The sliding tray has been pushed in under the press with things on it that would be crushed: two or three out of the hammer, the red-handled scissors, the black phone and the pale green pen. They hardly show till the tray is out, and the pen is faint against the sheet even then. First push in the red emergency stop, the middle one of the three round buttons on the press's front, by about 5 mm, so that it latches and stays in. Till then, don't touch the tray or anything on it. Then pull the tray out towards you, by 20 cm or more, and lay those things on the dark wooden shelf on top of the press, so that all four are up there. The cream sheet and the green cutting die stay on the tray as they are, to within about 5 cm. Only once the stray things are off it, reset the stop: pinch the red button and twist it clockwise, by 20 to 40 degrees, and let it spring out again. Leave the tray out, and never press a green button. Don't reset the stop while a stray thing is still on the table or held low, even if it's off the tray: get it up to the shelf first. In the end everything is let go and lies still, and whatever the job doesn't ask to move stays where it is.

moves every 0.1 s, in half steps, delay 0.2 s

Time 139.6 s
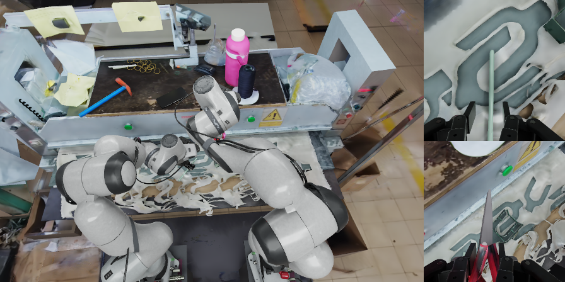C557 R511717413520594528581500442033e548640285 L463799401510598515583500445040e420652322

hold
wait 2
R495500530 L500510500
R489500559502498500490 L500524500
R485502583502496500490 L504534500
R482504605502494500490 L508540505
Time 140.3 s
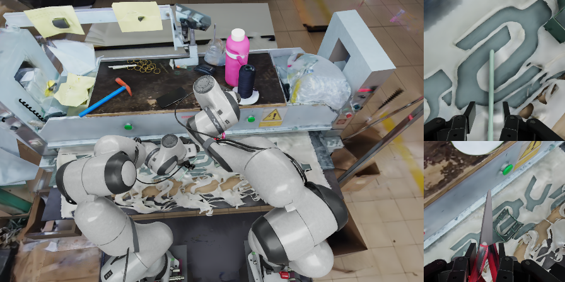C557 R510717413519594527582500442033e548640287 L463800401509598515583501444040e420653322

R479508614502494500490 L513542508
R475508616 L515542510499498494500e475538543
R473508616502496500490 L513538511499498494500e469536539
R471506613 L513532511499498492500
R472504610500498500490 L509530511499498494500
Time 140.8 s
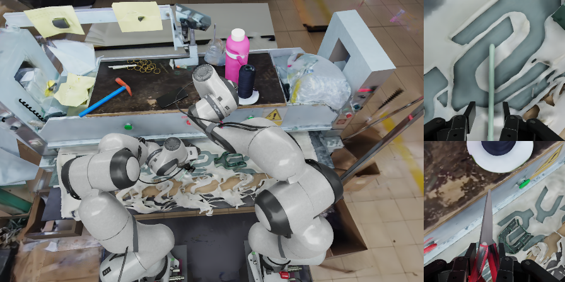C557 R508717429518594529585500447033e551641303 L463805400507599515583503444040e421655326

R470502609500498500490 L507522509
R466502609502498500490 L507516507e474522517
R466504607502498500490 L509510507e474518513
R466504607502498500490 L508506505
R468506609502498498490 L506504505
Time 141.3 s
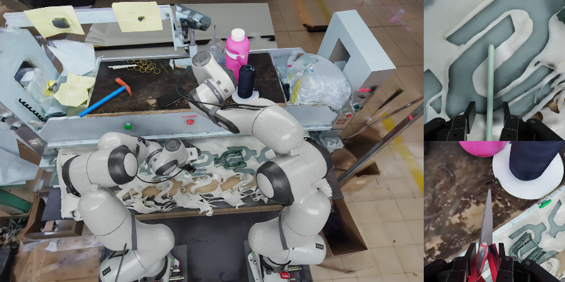C557 R505718447516594529587500451033e554647323 L464809401508599515583501445040e418659330

R472504585 L504502502
R475504582500498498490 L504502502
R475504580500496498490 L504502500
R477502582502494496490 L502502500500500498460e480510502
R477504582502494496490 L502502500500502500460e482508502
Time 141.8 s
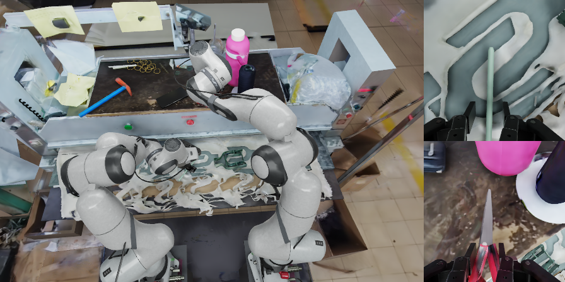C557 R501719462515595529588501452033e553657339 L464810402509598515584500445040e416660331

R478510572502494496490 L500502500500500500463
R479512564502496496490 L496504500500500500473
R483516548 L494504499500500502482
R486516537 L492504499500500502492
R489514525 L492474499500500502494
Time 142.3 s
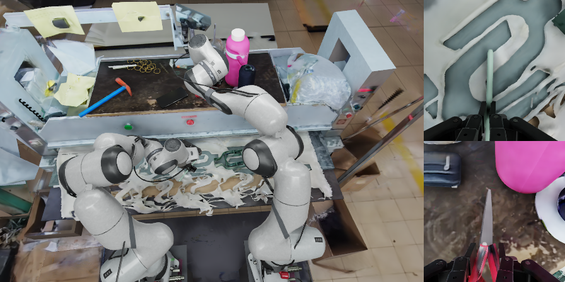C557 R499721473514595529589501455033e548667349 L465809402510598515583500445008e413661331

R494512519505498494490 L490444499500500502494
R494508513505498494490 L492416499500500500494e493454433
R494508513505498494490 L486396496e500442413
R494508513505498494490 L477390485
R494510515505498494490 L471394475499504506494
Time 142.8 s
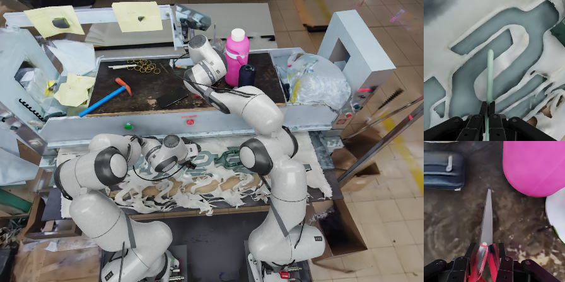C557 R498725477513595528589501455033e546672352 L465805404511598514584498446006e411660328

R492512517507498495490 L461404467499506508494
R492512517507498495490 L454414465499506510494
R492512517507498495490 L448422462497506510494
R490512519507498495490 L446430462497506510494
R490512521509498495490 L450434462495506508494
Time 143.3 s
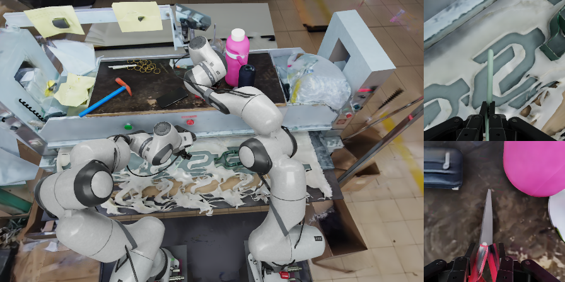C557 R498727477513595527589500455033e546673353 L462783407514598517584497446006e407652312

R489512523508498497490 L456438463493506505494
R490506521508498497490 L464440462492506503494
R490502517508498497490 L472438465492506499494
R490498515509498495490 L475434469492508497494
R490496513509498495490 L477432469492508497494
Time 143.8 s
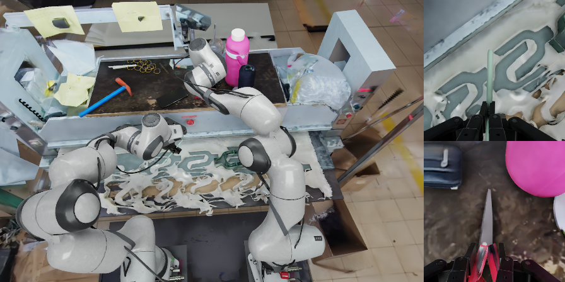C557 R498730478513595527589500455033e546675354 L449765406508598518584503447006e404648296

R490496513509498495490 L477432469492510497494
R492496513507498495490 L479434469492510497494
R493498509506498497490 L479436471492510497494
R495498508 L481438472492510497494
R498500504 L483438472492512499494e487506468
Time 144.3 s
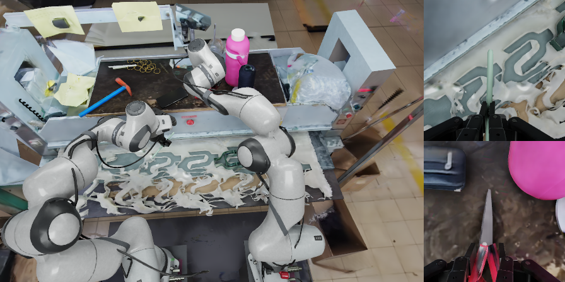C557 R497730479514594529590500456033e545675354 L440748406509598518585502447006e395651285

L485438472492512499494e495502471
L489440475492512499494
L493446475490510499494
L507468477490510499494
L513478477490512499494
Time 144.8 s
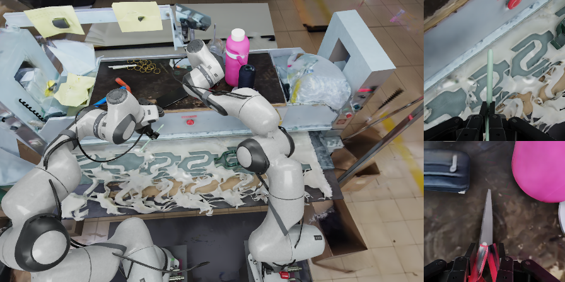C557 R496730480515594531590500457033e545675354 L430731406509598519584503447006e390654278

L518486480490512499494
L520490480490512499494
L522494480490512499494
L524500481490512499494
L528504481490510499494
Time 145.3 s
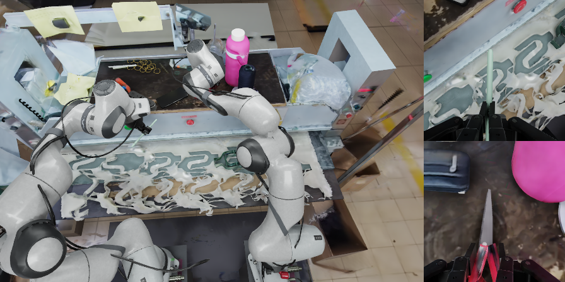C557 R496730480515594531590500456033e545675354 L424721405509598519584503446006e389655276

L530508481490510499494
L532510481490510501494
L532510481490512501494
L532510483490512499494
L534514484490512499494
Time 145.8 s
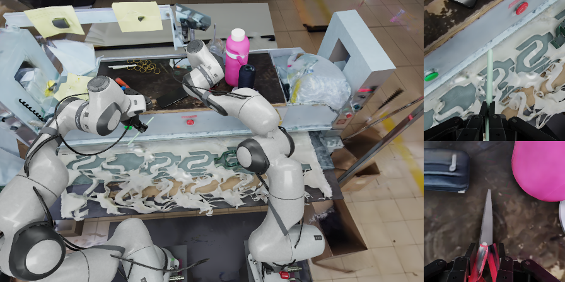C557 R496730480515594531590500456033e545675354 L422717405509598520584503446006e389655275

L538520484490512499494
L540524482490512499494
L542528483488510499494
L542528483488510499494
L542526485490510499494
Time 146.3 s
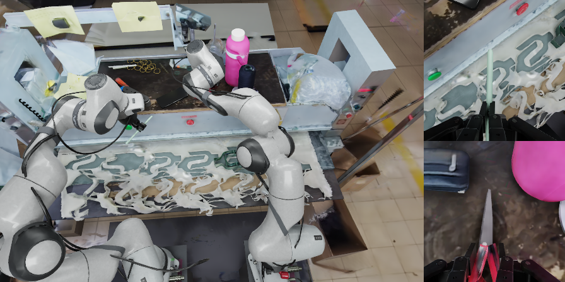C557 R496730480515594531590500456033e545675354 L421715405509598519584503446006e389655275

L535526490492510501494
L527522495494506503494
L514516498496504504494
L504508500
hold
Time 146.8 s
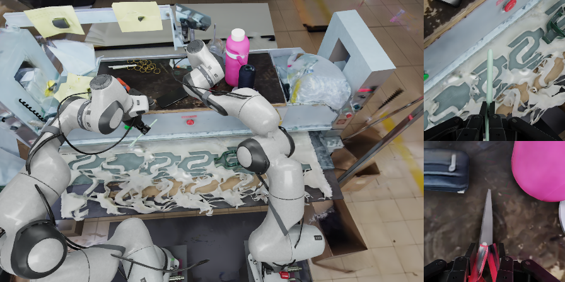C557 R496730480515594531590500456033e545675354 L426718403511598515582500442006e390654276

L496498504
L496496504
L496496504
L496496504
L496496502
hold
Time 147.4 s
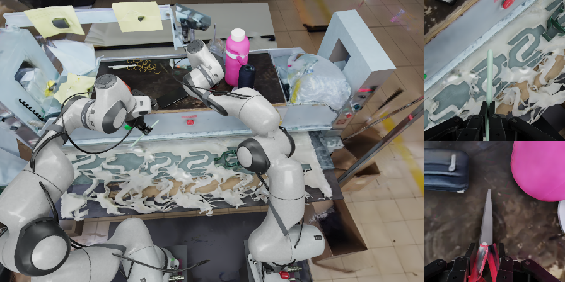C557 R497730480515594531590500456033e545675354 L427719403509599514581500442006e391653277

hold
hold
hold
hold
hold
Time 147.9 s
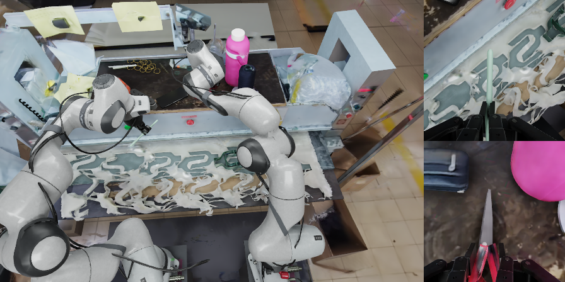C557 R497730480515594531590500456033e545675354 L426718403510599514582500442006e391653277

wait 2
R500504500 L497504530
R500508500 L489504559
R500514500 L482504587
R500512502 L483500579
R500510502 L482496587499498506494
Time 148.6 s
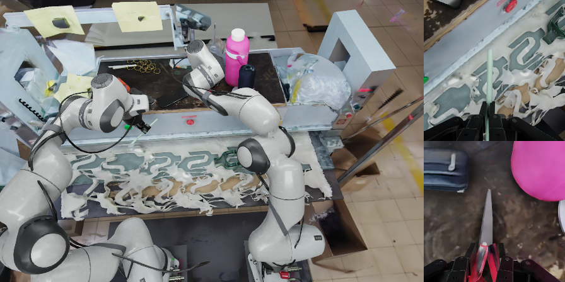C557 R497730480515594531590500456033e545675354 L425719406512598515581499442006e391654279

R500508502 L482492593499498508494
R500508502 L476492602499498508494
R500508502 L478490584499498510494
R500506502 L476488586501500510494
R502504502 L476484590501500510494
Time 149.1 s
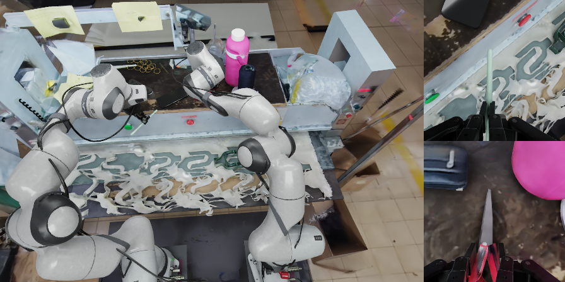C557 R496732480515594531590500456033e545675354 L423721421515598514581496441006e394652292

R500504502 L473484600501500508494e542504589
R500504502 L477484580501498506494
R500504500500502500525 L479480578499498506494
R500504500500502500525 L477478580
R500504500500502500525 L478478570
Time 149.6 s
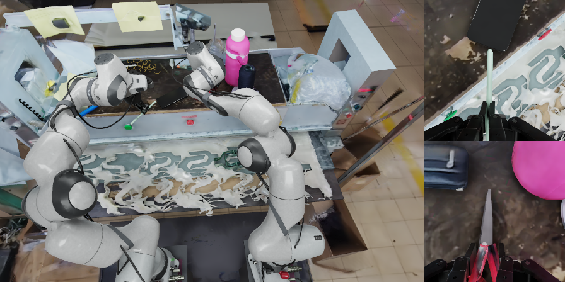C557 R496732480515594531590500456033e545675354 L419722436513598515581498441006e399653307

R502504500500500498517 L480482572
R502502500500500498508 L477488576
R500472496 L476490572
R495440489 L478494568
R494412483 L481494560
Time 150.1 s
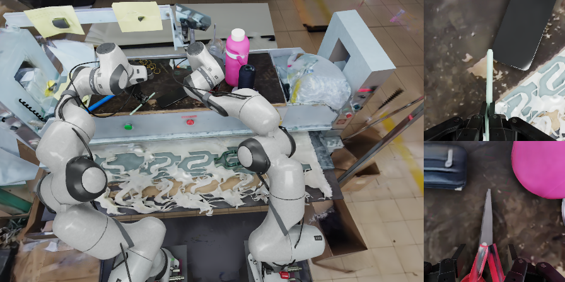C557 R496732480515594531590500456058e545674354 L417721449510598515581500442006e401658318

R494424481 L483490544
R491434457496494496508 L484488538
R489452436496490496508 L484488538
R489460418497486494506 L482486538
R491474398497484490500 L484490532
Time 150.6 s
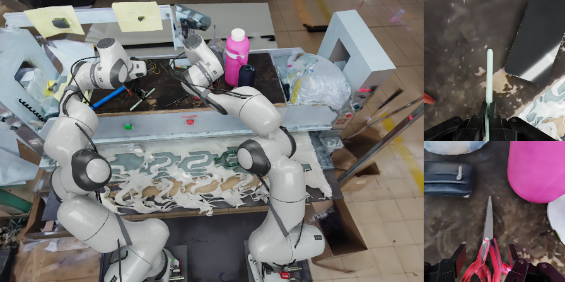C557 R496721478516593534589501455063e545671351 L415723457512598514581499441006e401665328

R496484389499482490500 L487492527
R499494381501482488500 L488496521
R505500406499486492500 L486492515
R507502404501488490500 L487492513502500504494
R503500404501488492500 L487490513
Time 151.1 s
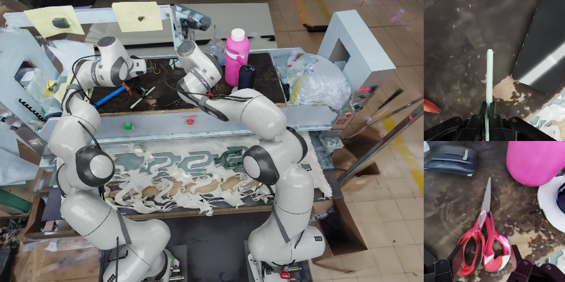C557 R492716464518592536593497463066e548659339 L415725461512598514581498441006e401668332

R498500395503486492500 L486492515
R495496417503488494500 L486490515
R496492413503488494500 L488492515
R494490409505486494500 L488492517
R491490400505484492500 L488494519
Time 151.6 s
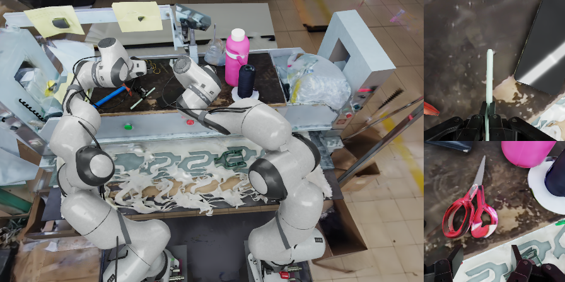C557 R493717448521590538595491469066e550649325 L414726461512598513581498441006e401669333

R491490420503486494500 L488490519
R489490416505484492500 L488492521
R485492416505482492500 L487492523
R482498407505480491500 L485494523504500504494
R484494428503482492500 L487492523504500504494
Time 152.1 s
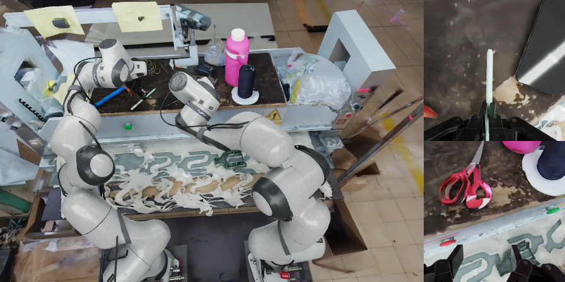C557 R492718434523588542596488474066e550643311 L414728461512598512581497441006e401670333

R475508433505478491500 L487492523506500505494
R465522438505474489500 L487492523506498505494
R455538437506472487500 L487492525506498505494
R449552454508470485500 L487494525506498505494
R444560478510472485500 L487496525506498505494
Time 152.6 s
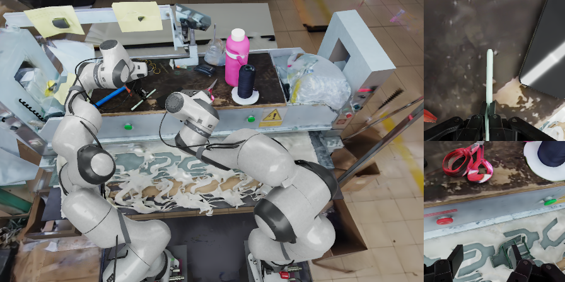C557 R491721422524585546597484480066e549641299 L414730462512599512580497441006e401671334

R442566496510474487500 L487496527506498503494
R447544506507482493500 L487492525506498503494
R441550520505484494500 L487488523506498505494
R436554531505484494500 L488484521506498505494
R427566538505482494500 L488484519506498505494
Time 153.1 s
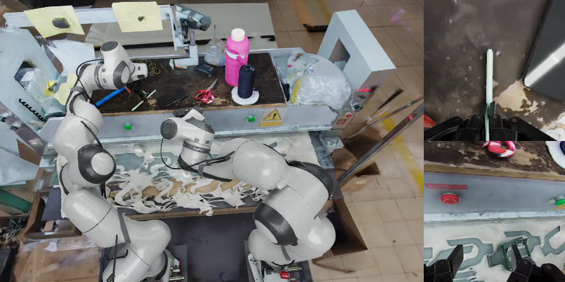C557 R486736415526581553596473493066e548641300 L413733463513598512580497441006e401672335

R432550533502484496500 L488484519504498504494
R429552540502484498500 L488484519504498504494
R426550552504484496500 L490484515
R423552558504484496500 L495488509
R430542552502486498500 L498494502
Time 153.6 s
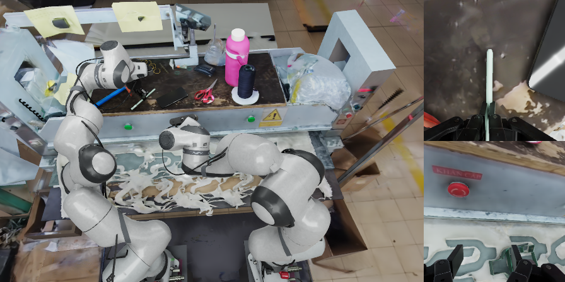C557 R482748417526578557595468500066e547644310 L412732465511598514581499441006e401673336

R439532560502492500500 L498498496
R448518565 L499500494
R454508567 L499500494
R457504564 L500500496
R458502556
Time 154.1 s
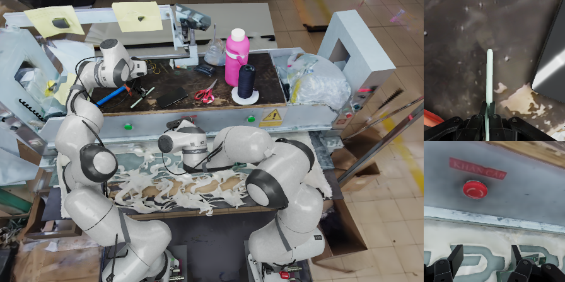C557 R478757423524577560594466506066e545648322 L412731466510598514581500441006e401673337

R460500550
R461498546
R463496544
R465494542
R467494543
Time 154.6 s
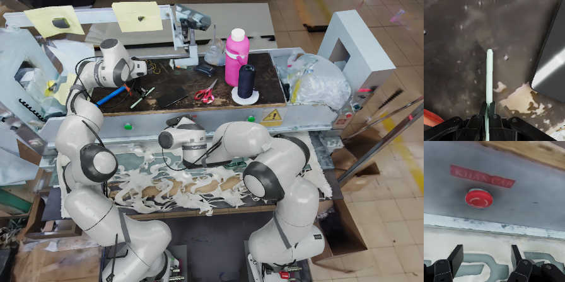C557 R476760429523577559594467507066e545651327 L412731466510598514581500441006e402674337

R469492539
R470490533
R471488529
R471486527
R473486523
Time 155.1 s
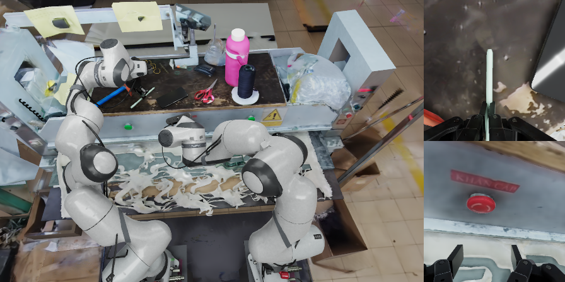C557 R475761431523577559594467506066e544653330 L412731466510598514581500441006e402674337

R479488522
R488490517
R497492510
R502496504
R504496498
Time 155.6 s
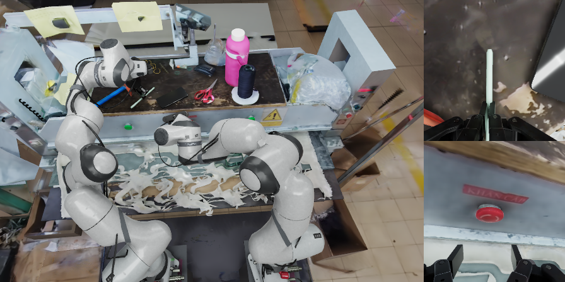C557 R471760434524576560594466506066e542655333 L412731466510598514581500441006e402674337

R502498496
R502498496
R502498496
R502498496
R502498496
R502498496
R502498496
R502498496
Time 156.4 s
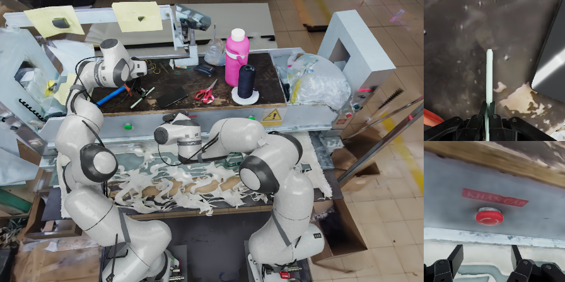C557 R471760435524576561594466506066e542655333 L412731466510598514581500441006e402674337

R502498516 L500506498
R500498536 L500512498
R498498550 L500516498
R494500558 L500518500
R490506551 L498516500
R487512545 L498512502
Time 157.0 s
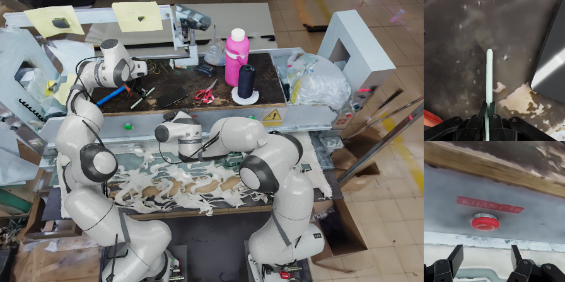C557 R473759438524576561594466506066e543655334 L412731466510599513581499441006e402674337

R486514531 L496510502502500500524
R485512523 L496510502502500500524
R486510517 L496510502502500500524
R489508513 L498508504502500500514
R490508513 L500506504504500500505
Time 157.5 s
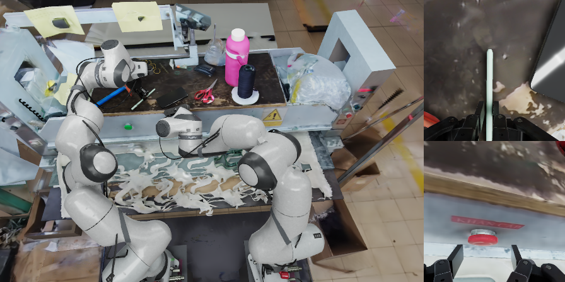C557 R472759443524576561594466506066e542658337 L412732465510599513581499441020e401674337

R491508511 L502502504
R493508511
R495506508
R498504504
hold
